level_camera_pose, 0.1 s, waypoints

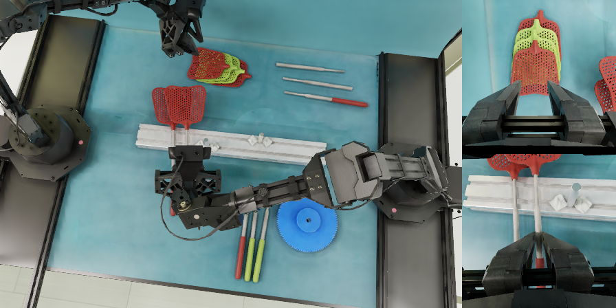R -98 846 222, -12 72 68, 99 12 4, 8. L -77 803 542, 55 83 -13, -19 -2 -98, 35. Camera 897, 1 96 29, 100 -1 0
R476712306488572568599512504008 L481701386555583487481498402035

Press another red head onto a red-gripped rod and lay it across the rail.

R477714307490571569599511504000
